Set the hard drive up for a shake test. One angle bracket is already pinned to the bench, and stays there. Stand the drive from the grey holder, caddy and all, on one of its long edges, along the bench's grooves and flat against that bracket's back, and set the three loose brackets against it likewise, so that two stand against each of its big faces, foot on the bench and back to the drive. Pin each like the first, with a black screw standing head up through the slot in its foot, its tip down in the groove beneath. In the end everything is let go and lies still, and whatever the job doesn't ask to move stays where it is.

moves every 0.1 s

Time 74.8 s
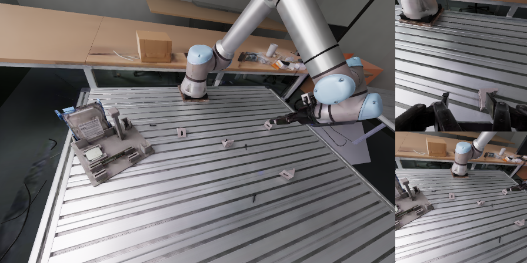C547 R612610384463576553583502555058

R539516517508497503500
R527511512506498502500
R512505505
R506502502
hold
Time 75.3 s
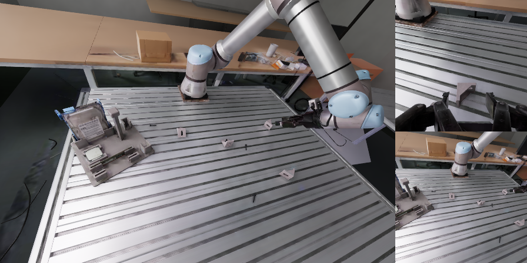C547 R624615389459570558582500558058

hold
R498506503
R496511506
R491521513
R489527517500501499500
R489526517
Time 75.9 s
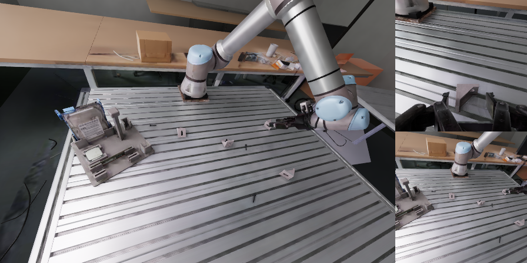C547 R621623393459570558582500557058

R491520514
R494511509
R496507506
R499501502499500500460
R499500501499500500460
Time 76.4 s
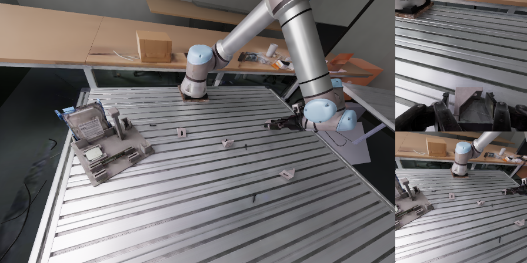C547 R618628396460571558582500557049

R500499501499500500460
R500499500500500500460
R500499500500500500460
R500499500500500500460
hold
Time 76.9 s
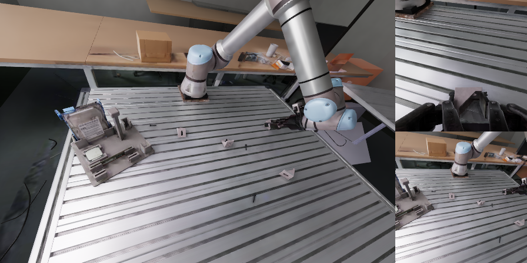C547 R618627396460571558582500557041

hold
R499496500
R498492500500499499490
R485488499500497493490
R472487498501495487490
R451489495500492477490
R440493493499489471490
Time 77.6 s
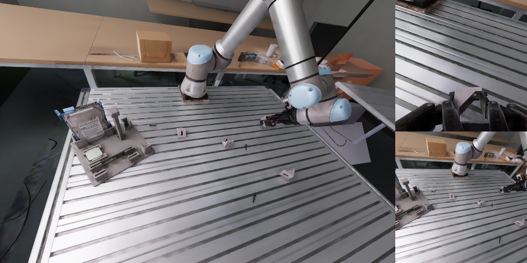C547 R606623396470578556576484563041

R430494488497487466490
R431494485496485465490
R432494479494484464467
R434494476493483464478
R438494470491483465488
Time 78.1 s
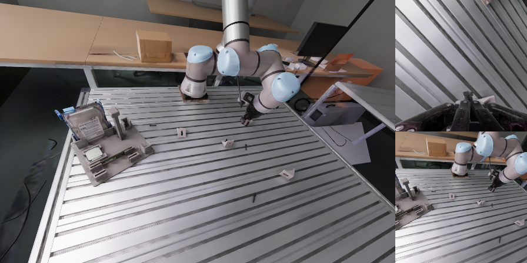C547 R577620389502589546544457579000

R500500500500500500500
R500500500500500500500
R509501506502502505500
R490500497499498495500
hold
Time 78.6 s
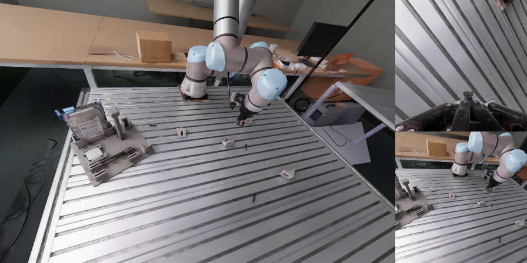C547 R572620386510589544534455582000

hold
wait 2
R502498502496495499540
R505496504493490497540
R511492510484477495540
R515491514478468494540
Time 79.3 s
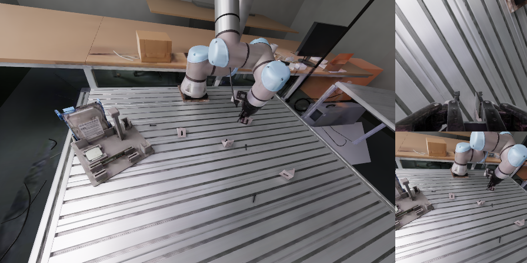C547 R574618388507594534517465592033

R519491518472457495527
R520493518472454498514
R522495519472451503500
R522497520473451506500
R522499520475451511500
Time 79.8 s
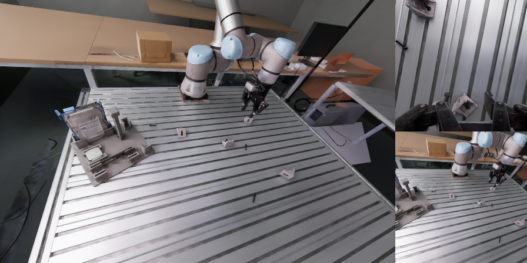C547 R584616397495599491445505584054

R521500520476452515500
R520501518478456519500
R518500518480459520500
R514499513486471516500
R510498509490480512500
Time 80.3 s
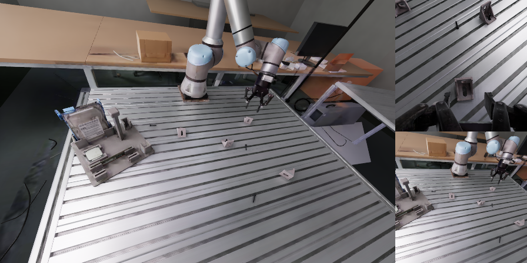C547 R592615404486588455406502533054

R505499503496492505500
R503500501498496502500
hold
hold
hold
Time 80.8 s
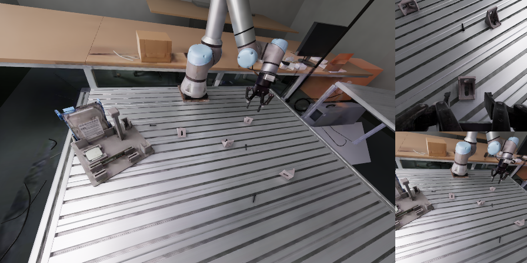C547 R593615404486587452404500528054

hold
R499505498
R498511495
R496521489
R495527486500499500500
R495527486
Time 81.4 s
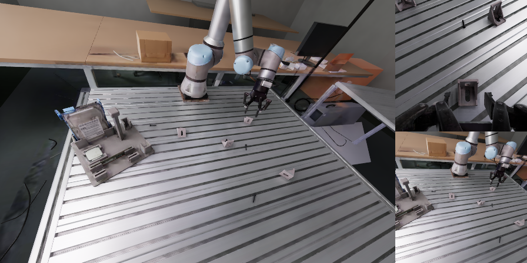C547 R591623401487587452404500528054

R496523489
R497514492
R498509495
R499503498500500500460
R499502500500500500460
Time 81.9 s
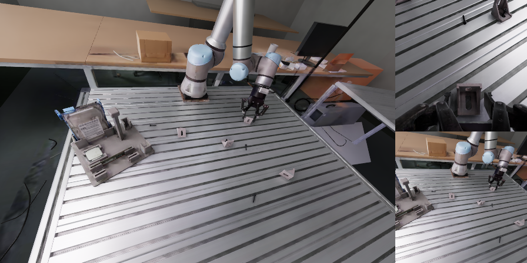C547 R591628398487587452404500527045

R499501500500500500460
R500500500500500500464
R500500500500500500465
R500500500500500500465
R500500500500500500465
R499496499
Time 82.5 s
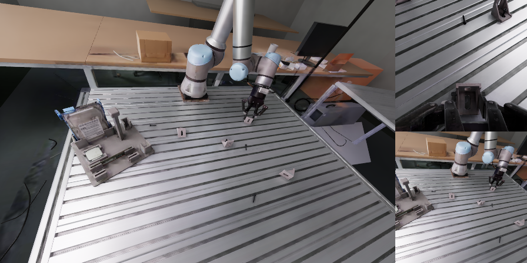C547 R590628398487587452404500527035

R498492499
R489485490
R480481481
R464480466501497500490
R454481458501495500490
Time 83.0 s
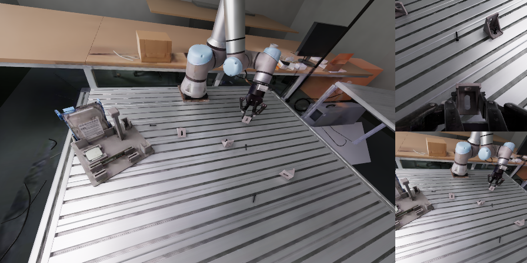C547 R581621390487587452403500525035

R447484452501490500490
R446485451501488499490
R446489450501484499490
R445490449500484499490
R446497450500482500490
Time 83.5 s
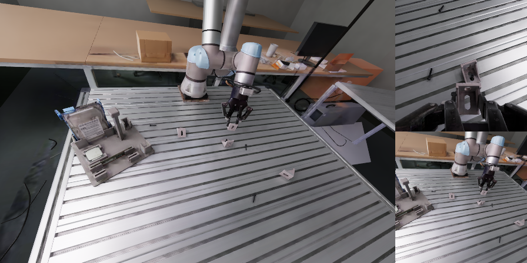C547 R556616367499588452400501503035

R445501449499481500490
R451512455499479500490
R457520461498479500490
R472523475498484500490
R482519483498488500490
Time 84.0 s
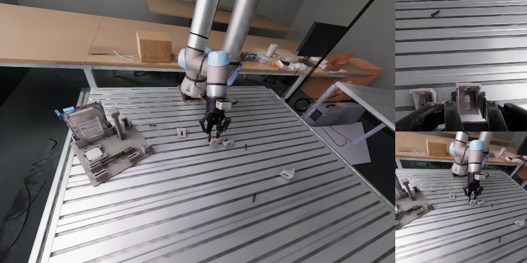C547 R537623350513587452404500474035

R493510493499494500490
R497504497
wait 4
R499501499
R499503499
R499507500
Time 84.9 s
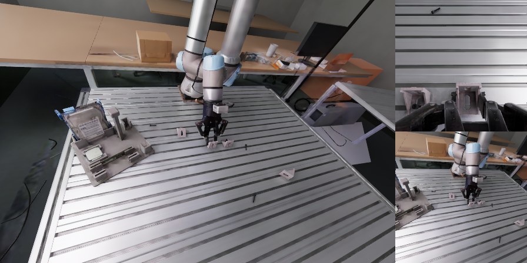C547 R536625348515586452405500470035

R499510500
R499509501
R499507501500501501490
R500503501
R501503501
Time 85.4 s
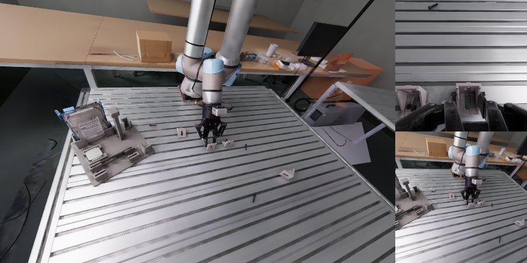C547 R535628348514586452404499471035

R501501501500500500519
R500501501500500500519
R500501501500500500519
R500501501501500499513
hold
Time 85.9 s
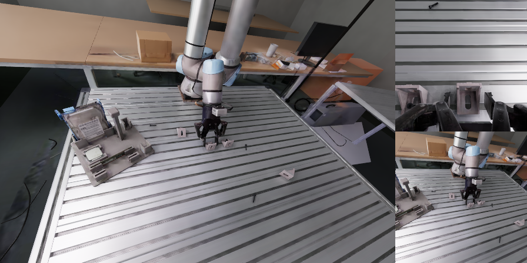C547 R536628348514587452404500471054

hold
hold
hold
hold
hold
R500494501
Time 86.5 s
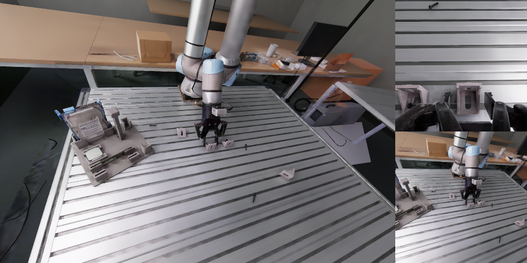C547 R536628348514587452404500471054

R499489502
R495475502
R492467503
R478460500
R467462498
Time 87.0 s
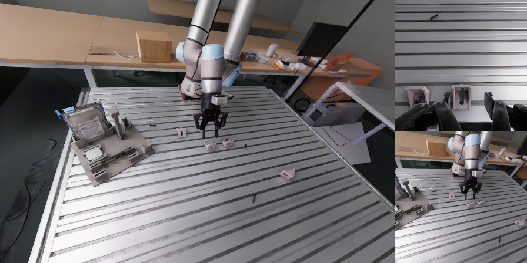C547 R531616349515587452404500471054

R451466493505503496500
R444470490509506493500
R438472488517511488500
R438473490522513486500
R437473490526515485500
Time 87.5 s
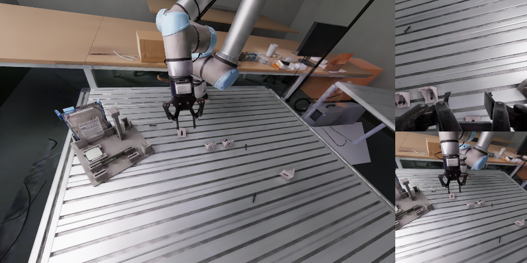C547 R504602345523593471403520486054

R436475490526516486500
R435475489526516488500
R434475489526516489500
R434477489527515491500
R433478489527515491500
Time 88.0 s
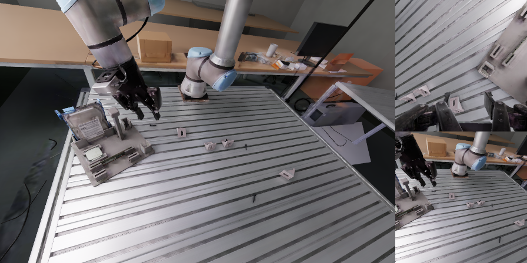C547 R474590340537593503409536523054

R433480489528515493500
R432481489528515494500
R432484489530515496500
R431486489531515496500
R432492489533514497500
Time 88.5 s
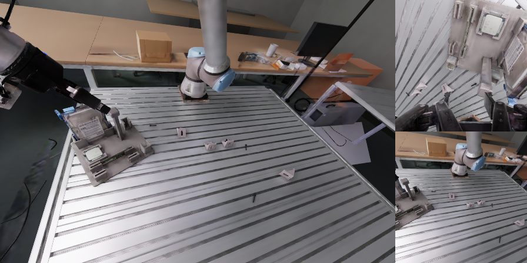C547 R443582335549580534422523558054

R432496489533513498500
R436507490527510500500
R438515490521508500500
R448528491512504500500
R455535492506502500500
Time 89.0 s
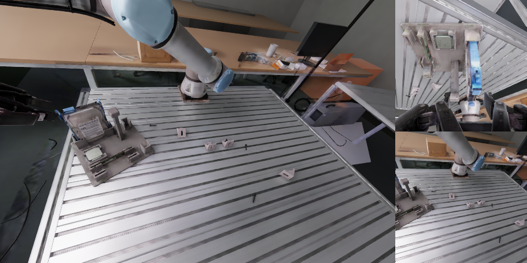C547 R415587330555564553431501572054

R473532496
R483525498
R495513500
R497507500
hold
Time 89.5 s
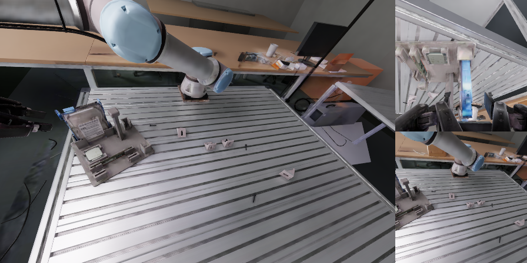C547 R409595329556564553431500572054

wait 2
R502504502502500498500
R504507504504500496500
R510515509507500492500
R515520513510500489500
R520524517511500488500
